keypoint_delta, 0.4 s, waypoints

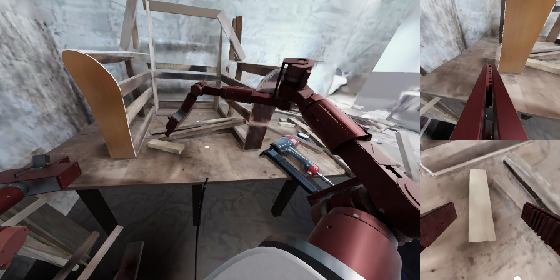R -197 377 694, -49 83 27, 32 -11 94, 87. L -484 336 356, -28 25 93, 96 0 29, 0. Base. Head -36 33. Camera 508, 3 53 85, 100 -6 0

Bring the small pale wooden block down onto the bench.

R465575506515503476503521471 L500500500500500500500500500 B500500500 E500500
